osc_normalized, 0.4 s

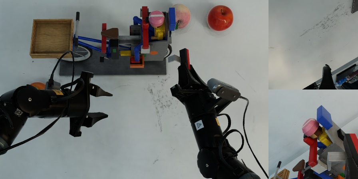R 404 -123 224, 96 23 -17, 5 -72 -69, 13. L 329 70 186, 24 -64 -73, 87 -20 45, 44. Camera 96 -8 934, 34 1 -94, 2 -100 0

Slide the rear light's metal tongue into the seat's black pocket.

[0.185, -0.136, 0.000, -0.408, -0.015, -0.052, 1.00, 0.012, 0.252, -0.165, 0.354, -0.160, -0.153, -0.17]
